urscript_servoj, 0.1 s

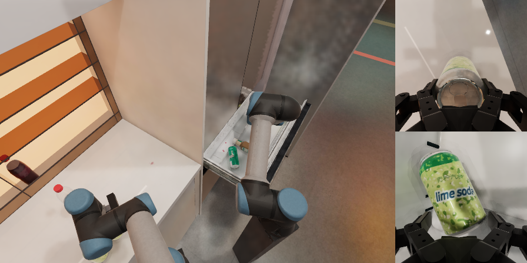R joints -216 -19 74 -169 -95 103, 727 -641 63, 27 -31 -91, -59 70 -42, 85. L joints -172 -117 145 -118 -90 91, 236 416 381, 0 0 -100, -99 -11 0, 62. Camera -126 198 1313, 55 -25 -79, -41 -91 0
servoj([-3.7694, -0.3285, 1.2931, -2.9528, -1.6657, 1.7921]) # right
rq_move(1) # right
servoj([-3.0053, -2.0370, 2.5229, -2.0564, -1.5727, 1.5906]) # left
rq_move(68) # left

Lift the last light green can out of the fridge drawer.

servoj([-3.7694, -0.3374, 1.2996, -2.9541, -1.6658, 1.7947]) # right
rq_move(187) # left
